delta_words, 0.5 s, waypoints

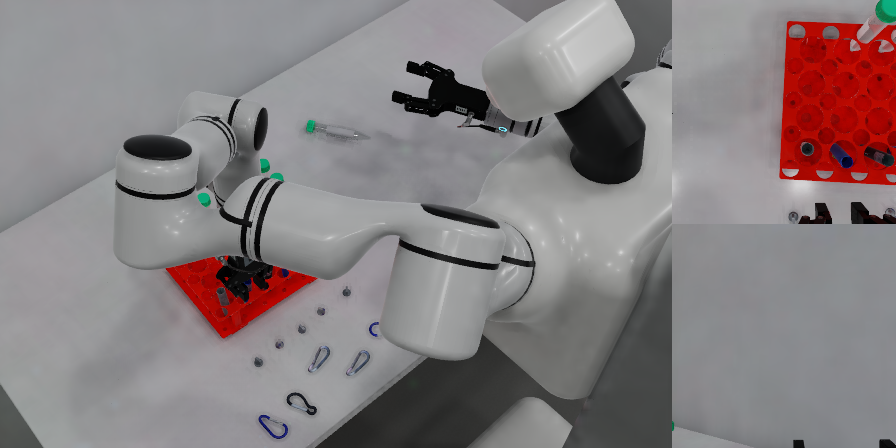R 115 976 1027, -93 -3 38, 38 -3 93, 64. L -118 1006 656, -1 100 1, 73 0 68, 22. Camera 1118, 0 80 60, 100 0 0

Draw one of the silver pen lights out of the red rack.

L left 46 down 30 away 21 ccw 1 close 1
